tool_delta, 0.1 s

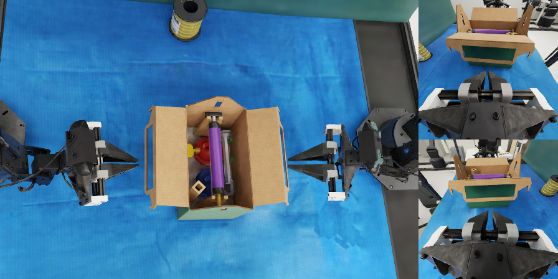R 350 776 212, -92 38 4, 4 0 100, 6. L 15 801 200, 92 37 14, 15 0 -99, 0. Camera 892, 20 93 30, 98 -21 0

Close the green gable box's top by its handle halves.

R506501513499501502499 L510503520501501499500
